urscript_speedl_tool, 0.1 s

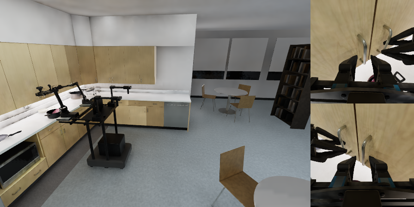R -1946 716 2508, -81 38 -44, -48 0 88, 36. L -1958 715 2427, -70 37 61, 65 -2 76, 36. Camera 1136, 0 33 94, 100 0 0

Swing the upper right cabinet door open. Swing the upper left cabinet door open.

speedl(in_tool([0.000, 0.000, 0.000, 0.00, 0.00, 0.00]), a=5) # right
rq_move(136) # right
speedl(in_tool([0.003, 0.002, -0.004, 0.00, 0.00, 0.00]), a=5) # left
rq_move(137) # left
